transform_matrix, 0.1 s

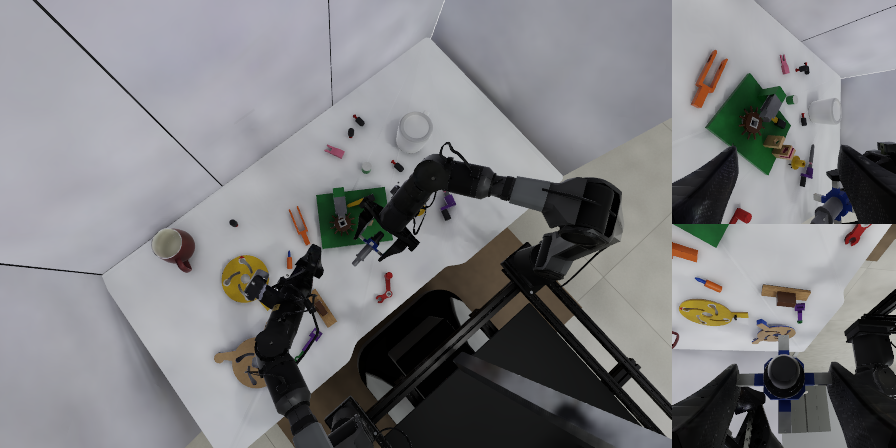R 280 7 221, -11 69 -72, -99 -15 1, 64. L 339 138 234, 47 -67 -58, 7 -62 78, 73. Camera 240 140 1022, 15 -12 -98, -63 -78 0
right matrix: 0.100 -0.989 -0.112 0.280 -0.711 -0.150 0.687 0.007 -0.696 0.011 -0.718 0.221; gripper: 0.064
left matrix: 0.881 0.071 0.468 0.339 0.405 -0.624 -0.668 0.138 0.244 0.778 -0.579 0.234; gripper: 0.073

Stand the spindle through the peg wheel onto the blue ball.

right matrix: 0.323 -0.944 -0.062 0.279 -0.839 -0.316 0.443 -0.011 -0.437 -0.091 -0.895 0.187; gripper: 0.053
left matrix: 0.862 0.059 0.504 0.341 0.415 -0.652 -0.634 0.150 0.291 0.756 -0.587 0.228; gripper: 0.072
